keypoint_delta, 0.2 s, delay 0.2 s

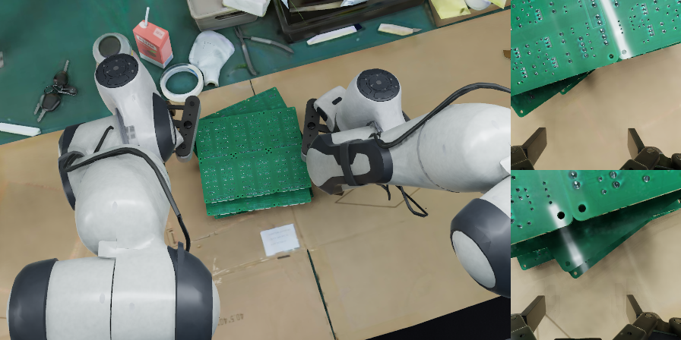R 165 1245 481, -9 100 -1, 13 2 99, 88. L -180 1208 501, 9 100 0, -14 1 -99, 88. Camera 1266, 0 93 36, 100 0 0

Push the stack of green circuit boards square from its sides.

R470493381448503542562498492 L552524608423499523536503470
